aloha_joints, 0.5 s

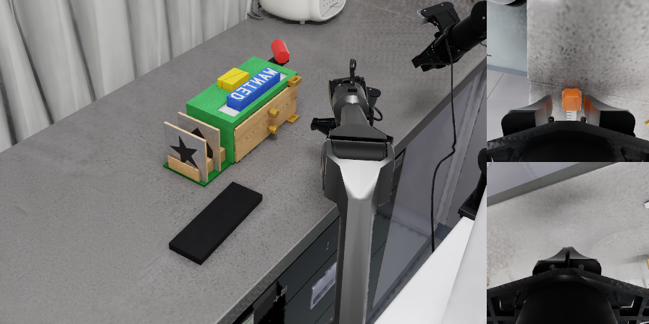R joints -28 59 -44 6 43 -13, 243 -420 124, 56 -26 -79, 36 93 -5, 0. L joints -56 127 -107 -12 51 25, 270 -172 24, 11 -44 -89, 97 25 0, 42. Camera -188 752 806, 49 -60 -63, -78 -63 0
[-0.977, 2.217, -1.872, -0.206, 0.882, 0.430, 0.47, -0.494, 1.030, -0.773, 0.106, 0.750, -0.226, 0.00]

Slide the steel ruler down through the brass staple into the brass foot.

[-0.921, 1.999, -1.652, -0.192, 0.890, 0.385, 0.49, -0.313, 1.031, -0.757, 0.106, 0.816, -0.475, 0.00]
